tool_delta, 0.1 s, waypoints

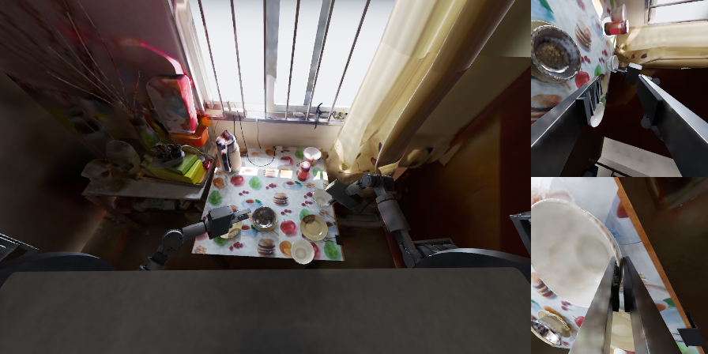R 376 924 496, -23 96 16, 79 28 -55, 4. L -83 743 340, 84 30 45, 27 -95 14, 40. Base. Camera 976, 0 81 59, 100 0 0

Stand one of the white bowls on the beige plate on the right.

R492487451500499500496 L501500500500500500501 B500500500
